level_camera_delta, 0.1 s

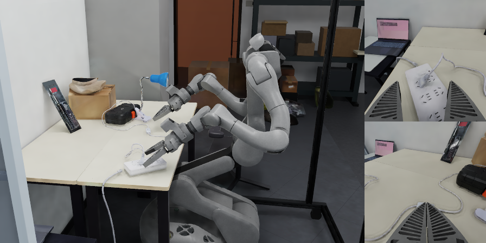R -155 726 2039, -78 57 -27, -33 0 94, 0. L -163 744 1552, -81 59 -3, -3 1 100, 116. Camera 803, 0 34 94, 100 0 0

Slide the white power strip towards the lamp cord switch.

R500500500500500500500 L478510497501500500501
